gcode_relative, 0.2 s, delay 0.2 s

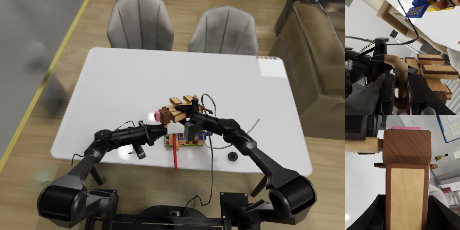R 320 17 257, 46 83 -32, 54 3 84, 31. L 255 73 239, 37 -91 -20, 76 42 -50, 13. Camera -101 13 960, 51 4 -86, 7 -100 0

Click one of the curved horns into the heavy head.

T1 G91 G1 X-4.7 Y0.7 Z-14.7 A-2.1 B0.1 C1.5 S0.0
T2 G91 G1 X6.1 Y0.8 Z13.7 A-1.2 B-1.3 C1.1 S0.0
